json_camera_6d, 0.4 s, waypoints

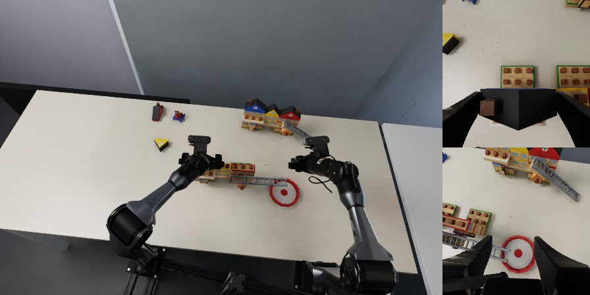R 287 47 924, -21 -11 97, 98 -3 21, 56. L -71 51 1000, 1 2 100, 100 6 -1, 94. Camera 1056, 3 -51 -86
{"right": {"position": [0.287, 0.047, 0.924], "rotation": [-0.010, -0.994, -0.110, 0.977, -0.033, 0.212], "gripper": 0.056}, "left": {"position": [-0.071, 0.051, 1.000], "rotation": [0.062, -0.998, 0.020, 0.998, 0.062, -0.006], "gripper": 0.094}}

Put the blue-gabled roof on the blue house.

{"right": {"position": [0.287, 0.047, 0.924], "rotation": [-0.011, -0.994, -0.110, 0.977, -0.034, 0.212], "gripper": 0.055}, "left": {"position": [-0.071, 0.053, 1.002], "rotation": [0.061, -0.998, 0.019, 0.998, 0.061, -0.007], "gripper": 0.083}}
